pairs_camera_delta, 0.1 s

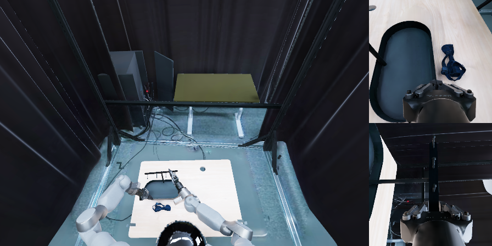R -114 361 1370, -54 -61 58, 2 -69 -72, 24. L -242 579 1386, 60 58 55, -8 73 -68, 2. Camera 1440, -3 -68 -73

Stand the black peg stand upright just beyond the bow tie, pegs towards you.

R: position x=-2 y=-2 z=-1 rotation rx=+0.7 ry=-0.3 rz=+0.2 grip=-24 | L: position x=-3 y=-2 z=+4 rotation rx=+0.5 ry=-0.1 rz=+0.1 grip=-2
